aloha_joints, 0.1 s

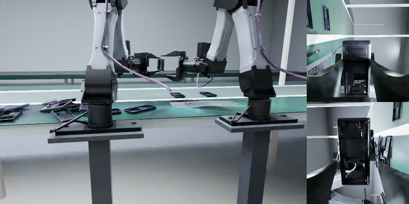R joints 10 107 36 72 -42 92, 380 -20 173, 61 79 2, -1 3 -100, 81. L joints -12 113 48 65 41 -90, 421 3 176, 61 -79 0, -1 0 100, 54. Camera -536 176 192, 97 -16 -20, -16 -99 0
[-0.203, 1.964, 0.829, 1.143, 0.715, -1.574, 0.62, 0.175, 1.869, 0.630, 1.263, -0.730, 1.606, 0.94]

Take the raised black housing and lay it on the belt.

[-0.203, 1.964, 0.829, 1.143, 0.715, -1.574, 0.16, 0.175, 1.869, 0.634, 1.268, -0.732, 1.608, 0.95]
